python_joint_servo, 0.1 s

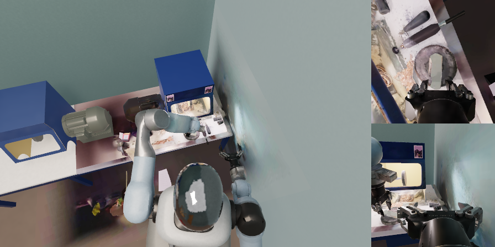R joints -97 77 33 129 10 -13 -3, 423 -210 190, 96 15 -24, 16 -99 2, 104. L joints -45 -89 118 -79 -73 36 15, 547 59 33, 25 11 -96, -96 11 -24, 44. Camera -44 30 1357, 45 3 -89, 7 -100 0
right.servo_j([-1.691, 1.350, 0.581, 2.253, 0.175, -0.227, -0.049])
right.gripper.move(0.104)
left.servo_j([-0.781, -1.557, 2.055, -1.373, -1.278, 0.634, 0.261])
left.gripper.move(0.044)

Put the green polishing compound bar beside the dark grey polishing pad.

left.servo_j([-0.772, -1.558, 2.058, -1.362, -1.274, 0.629, 0.262])
left.gripper.move(0.029)
